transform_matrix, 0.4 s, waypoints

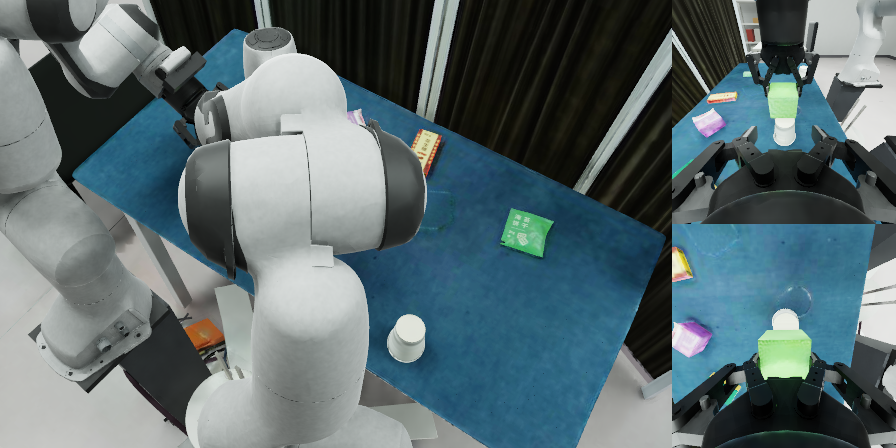R 390 146 139, 0 1 -100, -100 -8 0, 62. L 377 271 151, 7 -86 -50, -100 -8 1, 85. Camera -84 -366 1062, 41 33 -85, 62 -78 0
right matrix: 0.080 -0.997 -0.003 0.390 -0.997 -0.080 0.007 0.146 -0.007 0.003 -1.000 0.139; gripper: 0.062
left matrix: 0.045 -0.997 0.065 0.377 -0.500 -0.079 -0.862 0.271 0.865 0.006 -0.502 0.151; gripper: 0.085

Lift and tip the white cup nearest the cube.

right matrix: 0.070 -0.998 -0.007 0.389 -0.998 -0.070 0.006 0.142 -0.006 0.007 -1.000 0.134; gripper: 0.085
left matrix: 0.048 -0.996 0.068 0.377 -0.495 -0.083 -0.865 0.271 0.868 0.008 -0.497 0.152
